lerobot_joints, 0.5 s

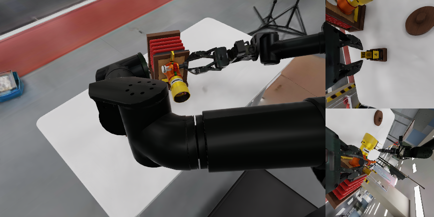R joints -29 -40 54 -75 -7 -29 9, 533 -58 163, 59 80 -14, 70 -42 57, 28. L joints 97 136 80 -75 -81 -40 -14, 595 236 91, 43 -17 -89, 35 94 0, 43. Camera 73 535 789, 45 -44 -77, -70 -71 0
{"right_j1.pos": -28.6, "right_j2.pos": -40.4, "right_j3.pos": 53.6, "right_j4.pos": -75.2, "right_j5.pos": -7.4, "right_j6.pos": -29.1, "right_j7.pos": 9.0, "right_grip.pos": 30, "left_j1.pos": 97.1, "left_j2.pos": 135.9, "left_j3.pos": 79.8, "left_j4.pos": -74.8, "left_j5.pos": -80.9, "left_j6.pos": -39.8, "left_j7.pos": -14.2, "left_grip.pos": 47}

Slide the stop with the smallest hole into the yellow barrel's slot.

{"right_j1.pos": -28.6, "right_j2.pos": -40.4, "right_j3.pos": 53.6, "right_j4.pos": -75.2, "right_j5.pos": -7.4, "right_j6.pos": -29.1, "right_j7.pos": 9.0, "right_grip.pos": 0, "left_j1.pos": 97.6, "left_j2.pos": 137.5, "left_j3.pos": 79.5, "left_j4.pos": -72.4, "left_j5.pos": -81.4, "left_j6.pos": -39.6, "left_j7.pos": -13.3, "left_grip.pos": 42}
